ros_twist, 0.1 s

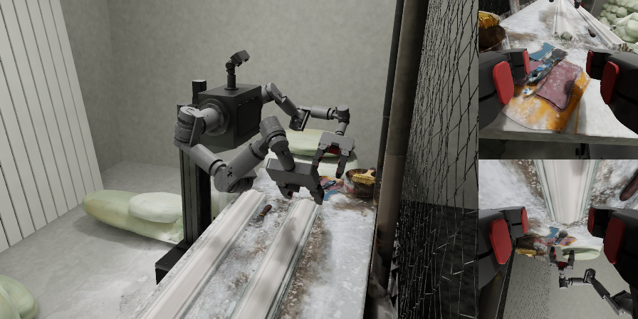R 535 -254 121, 0 71 -71, -100 0 0, 106. L 512 201 68, 4 -94 -34, -99 -8 11, 106. Base. Head 8 52. Camera 974 -1779 853, -41 85 -34, 90 43 0

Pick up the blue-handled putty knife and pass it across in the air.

right_twist: {linear: {x: 0.000, y: 0.000, z: 0.000}, angular: {x: 0.00, y: 0.00, z: 0.00}}
right_gripper: {position: 0.106}
left_twist: {linear: {x: 0.007, y: 0.039, z: -0.053}, angular: {x: 0.01, y: -0.35, z: -0.09}}
left_gripper: {position: 0.106}
cmd_vel: {linear: {x: 0.000, y: 0.000}, angular: {z: 0.00}}
head: {pan: 0.00, tilt: 0.00}
